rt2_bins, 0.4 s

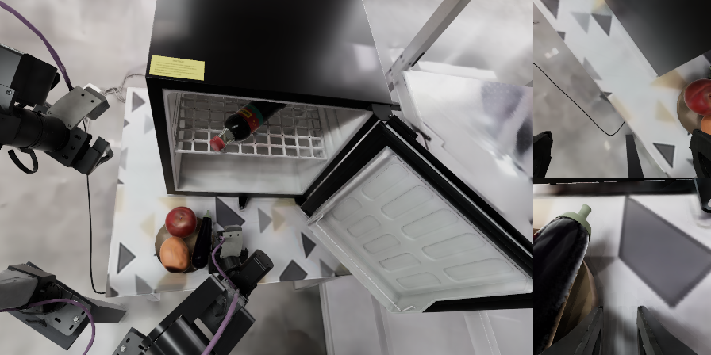R 329 -115 15, 58 58 -58, 64 -76 -12, 22. L 281 190 311, 48 -2 -88, -3 -100 1, 90. Camera 115 -163 871, 48 4 -88, 47 -85 22

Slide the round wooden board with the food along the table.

0 123 135 127 128 129 131 193 128 128 128 128 128 128 0
